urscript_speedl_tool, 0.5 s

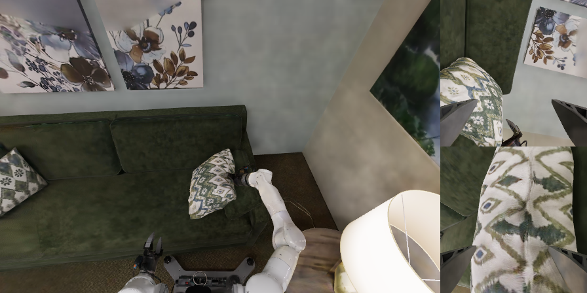R 92 1132 689, -56 70 44, 78 63 0, 86. L -292 1147 344, 10 -3 99, -21 -98 -1, 86. Camera 1470, 3 76 65, 100 -3 0

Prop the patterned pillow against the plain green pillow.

speedl(in_tool([0.000, 0.001, -0.127, 0.00, 0.01, 0.00]), a=5) # right
rq_move(0) # right
speedl(in_tool([0.001, 0.000, 0.001, 0.00, 0.00, 0.00]), a=5) # left
rq_move(0) # left
